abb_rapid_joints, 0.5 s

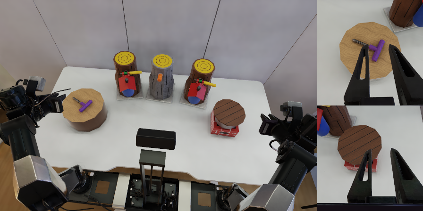R joints -36 66 -70 40 36 -19, 231 -379 281, 88 8 -48, 5 -100 -7, 26. L joints 36 65 -69 40 -35 18, 235 381 271, 87 -8 -49, -6 -100 6, 28. Camera -154 -17 865, 55 4 -83, 10 -99 3
T_ROB_R: MoveAbsJ [-36.2,65.9,-69.9,40.4,35.9,-18.6], vmax, fine, tool0;
T_ROB_R: g_MoveTo 26.0;
T_ROB_L: MoveAbsJ [35.7,65.2,-69.2,39.5,-35.4,17.8], vmax, fine, tool0;
T_ROB_L: g_MoveTo 28.0;

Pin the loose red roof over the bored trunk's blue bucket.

T_ROB_R: MoveAbsJ [-36.4,65.9,-70.1,40.5,36.0,-18.7], vmax, fine, tool0;
T_ROB_R: g_MoveTo 26.3;
